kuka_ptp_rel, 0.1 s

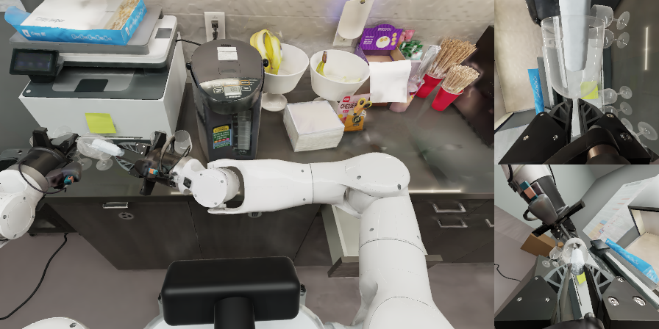R joints -6 -71 -8 -103 44 9 -19, 435 263 249, 43 90 -6, 69 -29 67, 14. L joints 6 17 -1 -125 4 11 -12, 474 382 249, 95 -10 -31, -30 9 -95, 7. Camera -5 1 756, 61 -6 -79, -5 -100 4

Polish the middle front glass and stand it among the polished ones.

R: PTP_REL {A1 -1.32, A2 0.24, A3 1.39, A4 0.00, A5 3.93, A6 -0.82, A7 0.01}
R: GRIP(0.0)
L: PTP_REL {A1 -0.02, A2 -1.09, A3 -0.06, A4 2.73, A5 -0.41, A6 -3.69, A7 -0.18}
L: GRIP(0.0)
